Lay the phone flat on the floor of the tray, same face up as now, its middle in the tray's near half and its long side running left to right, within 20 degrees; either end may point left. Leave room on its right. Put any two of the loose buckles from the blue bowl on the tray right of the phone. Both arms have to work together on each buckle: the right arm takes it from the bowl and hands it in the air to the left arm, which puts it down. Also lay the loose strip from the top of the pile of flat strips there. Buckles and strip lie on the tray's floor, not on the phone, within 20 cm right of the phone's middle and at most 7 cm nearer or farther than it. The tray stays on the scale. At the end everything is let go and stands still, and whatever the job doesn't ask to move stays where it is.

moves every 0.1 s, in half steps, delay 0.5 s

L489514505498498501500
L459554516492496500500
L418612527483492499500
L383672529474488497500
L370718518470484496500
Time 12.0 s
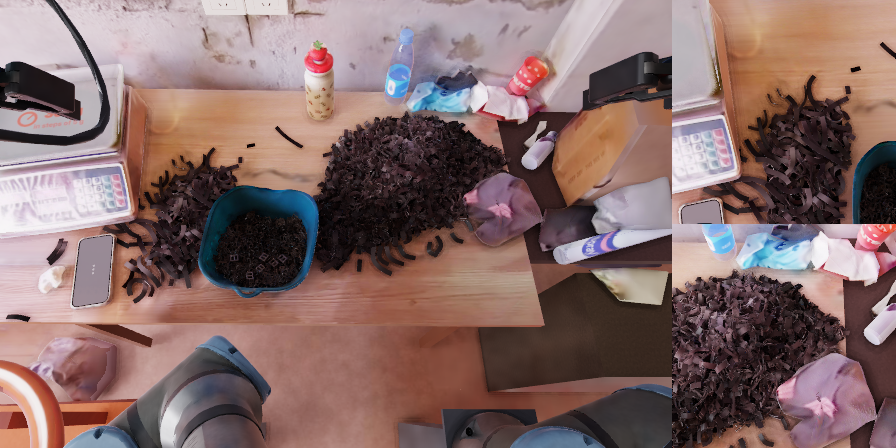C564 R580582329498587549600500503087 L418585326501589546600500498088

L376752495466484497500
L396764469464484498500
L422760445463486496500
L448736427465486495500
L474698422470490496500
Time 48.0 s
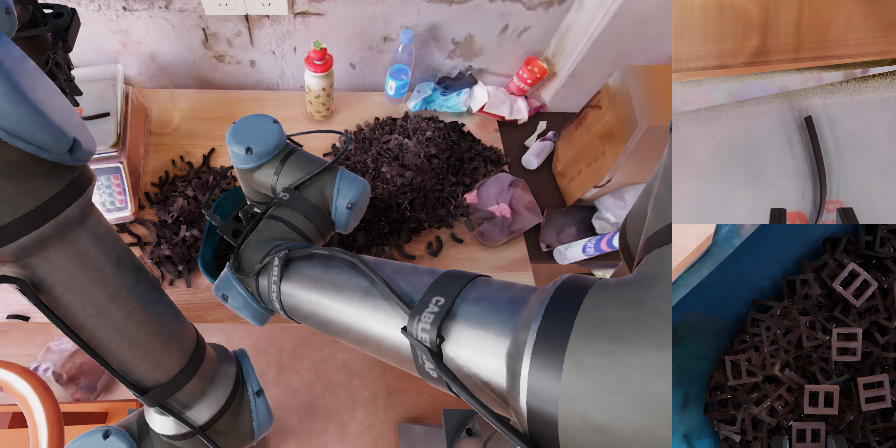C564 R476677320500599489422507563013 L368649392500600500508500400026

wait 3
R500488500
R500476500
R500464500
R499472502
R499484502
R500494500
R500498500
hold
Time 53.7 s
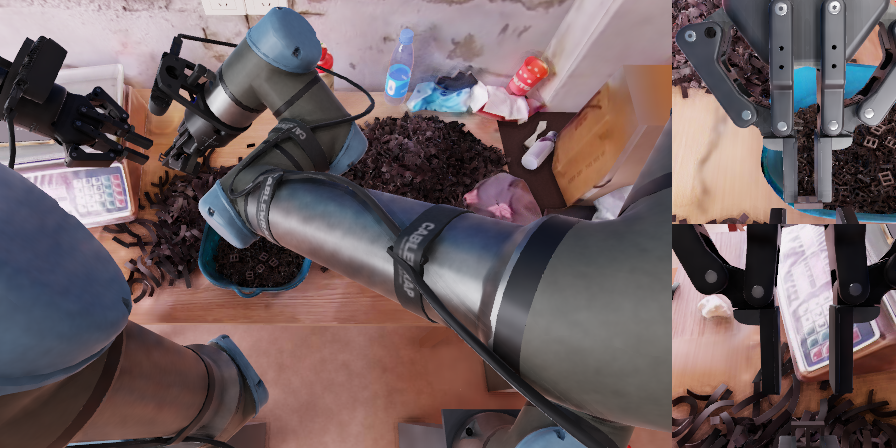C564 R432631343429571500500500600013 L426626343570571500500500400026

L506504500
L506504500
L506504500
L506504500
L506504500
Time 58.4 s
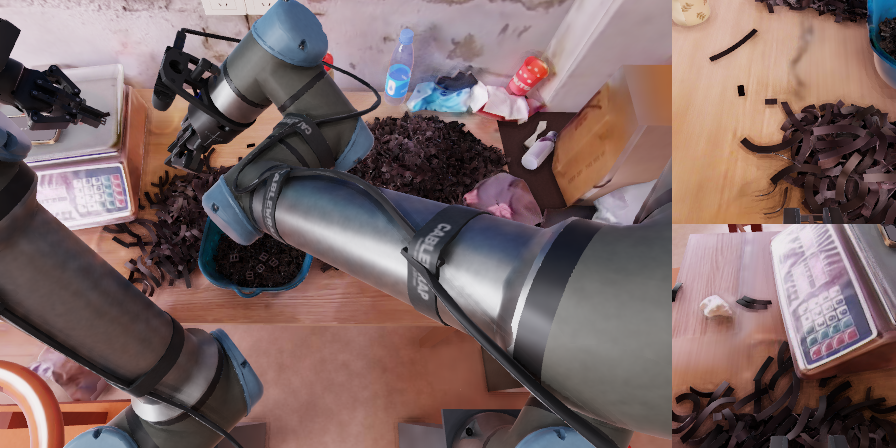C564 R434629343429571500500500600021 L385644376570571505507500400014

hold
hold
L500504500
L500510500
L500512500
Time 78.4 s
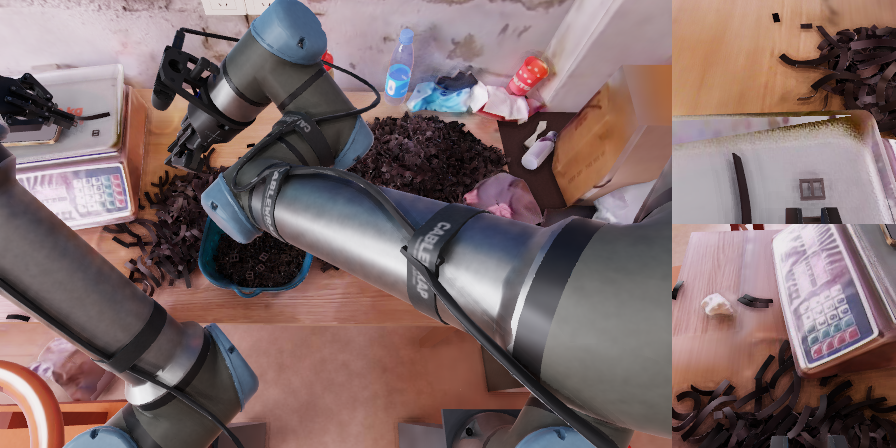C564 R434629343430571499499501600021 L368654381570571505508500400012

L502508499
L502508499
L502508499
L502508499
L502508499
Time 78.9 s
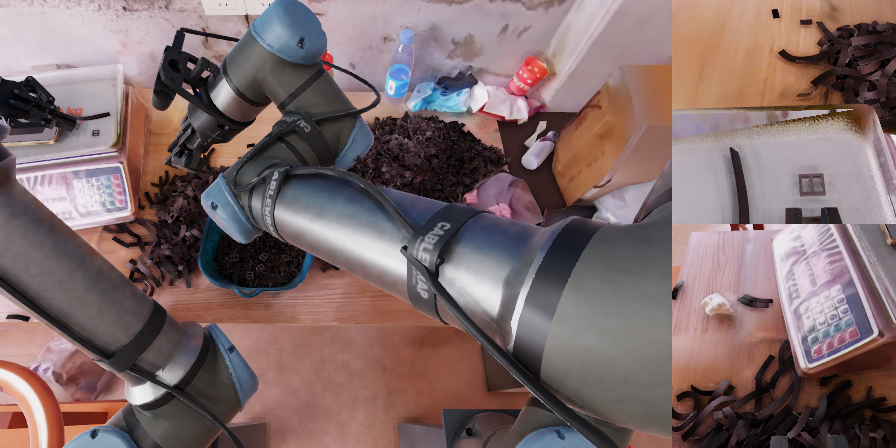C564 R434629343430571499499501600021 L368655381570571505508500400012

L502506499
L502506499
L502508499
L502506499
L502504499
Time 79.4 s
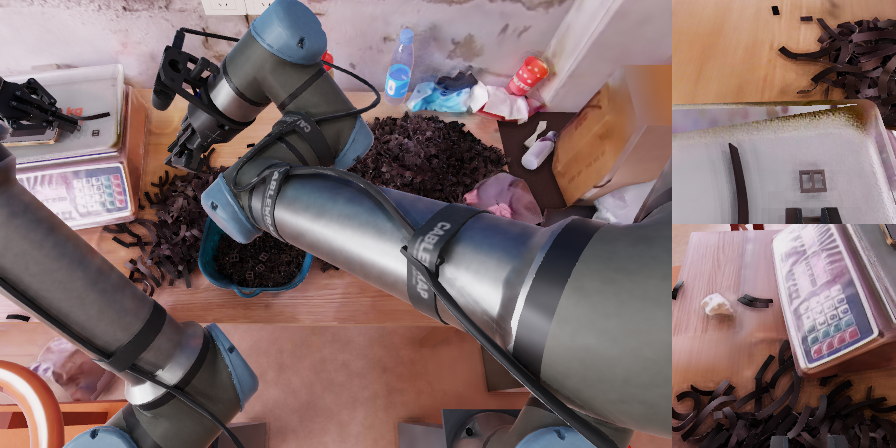C564 R434629343430571499499501600021 L368657381570571505508500400012

hold
hold
L502502499500498500515
L500502500500498500515
L500500500500498500515
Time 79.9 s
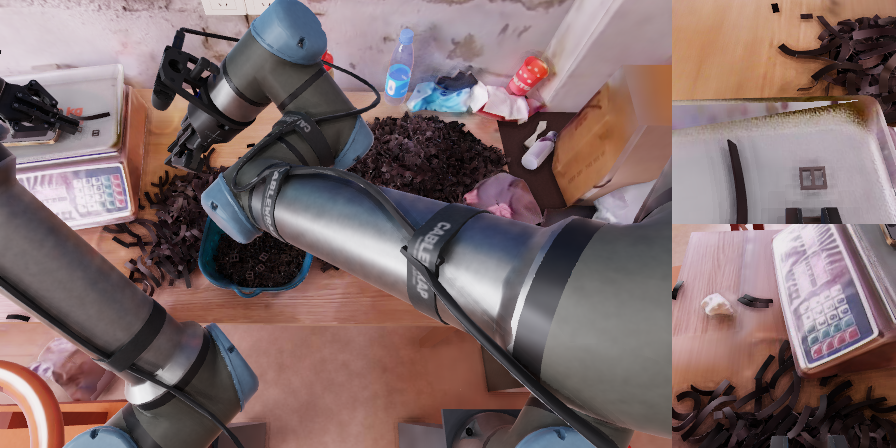C564 R434629343430571499499501600021 L368657381570571505508500400012

L498496501500500500508
L490488501
L481480499
L477478498
L476480496
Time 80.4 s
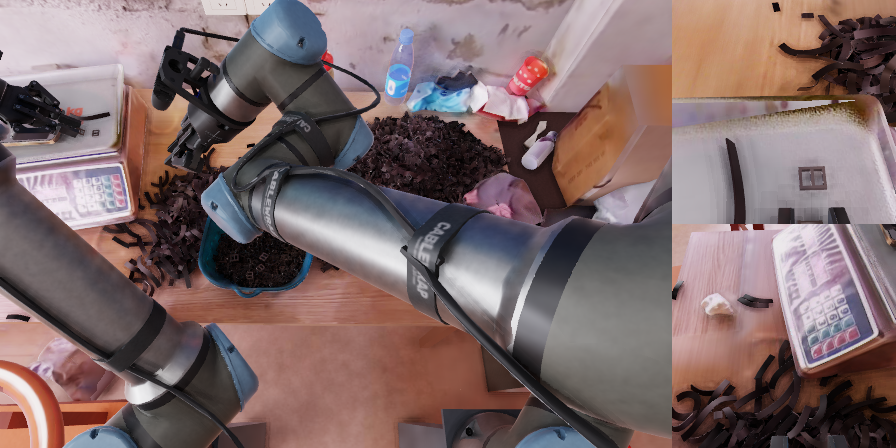C564 R434629343430571499499501600021 L368658381571571506508500400027

L477480498
L479482498
L479482498
L477482498
L474480497
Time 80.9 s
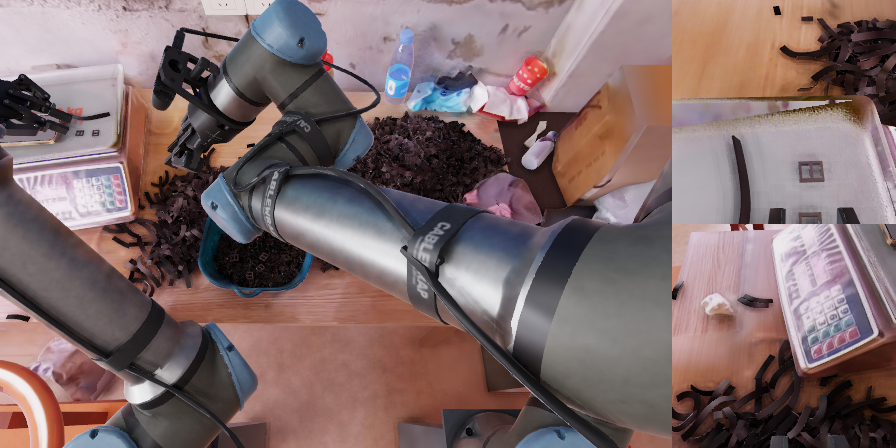C564 R434629343430571499499501600021 L365654381570571506508500400027

L477480498
L476480496
L479482498
L485492498
L494498500
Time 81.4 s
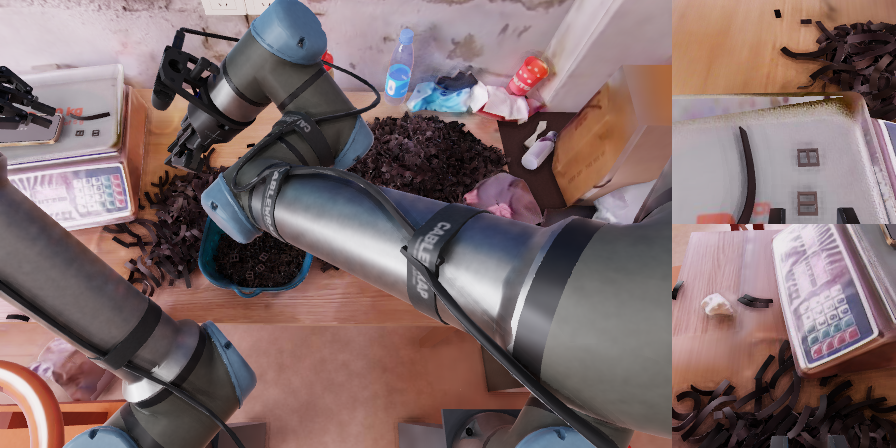C564 R434629343430571499499500600021 L359649380570571506508500400027

hold
hold
hold
hold
hold
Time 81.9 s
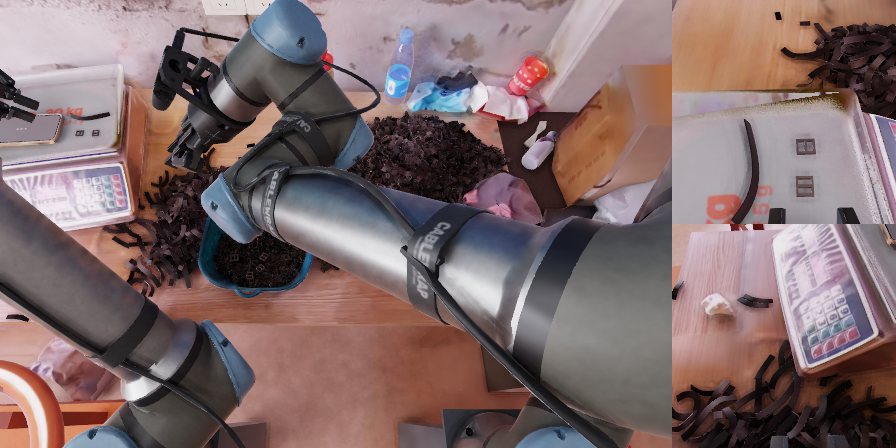C564 R434629343430571499499500600021 L355645380570571506508500400027

hold
hold
hold
hold
hold
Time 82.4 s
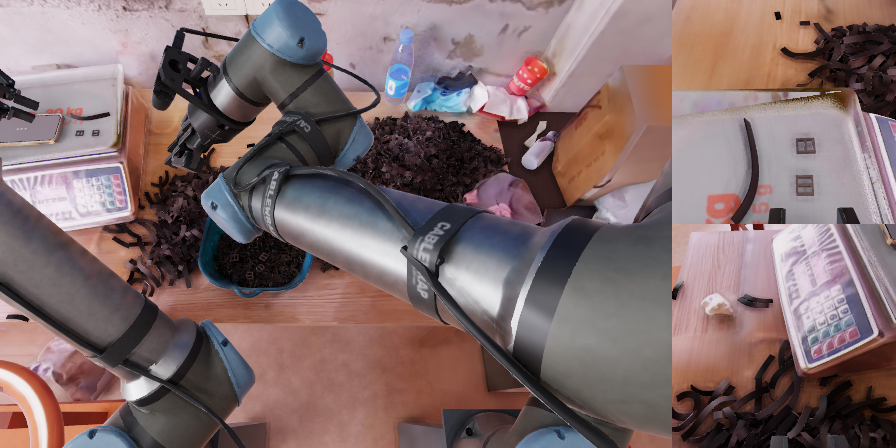C564 R434629343430571499499500600021 L355645380571571506508500400027

hold
hold
hold
hold
hold
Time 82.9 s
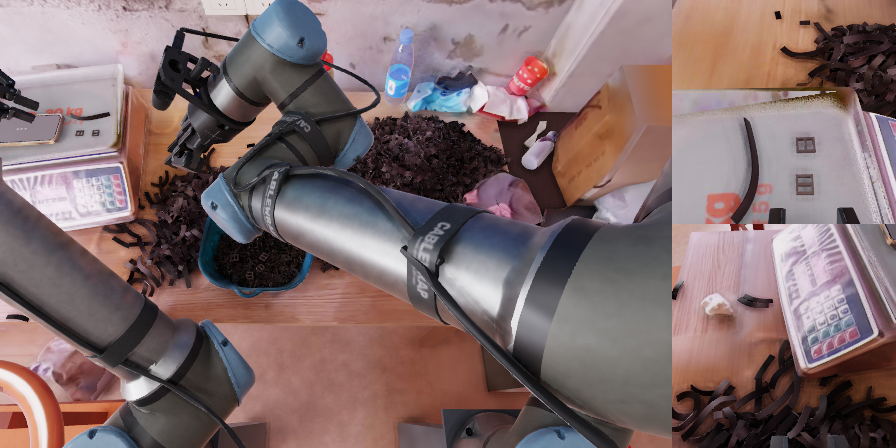C564 R434629343430571499499500600021 L355645380571571506508500400027

done
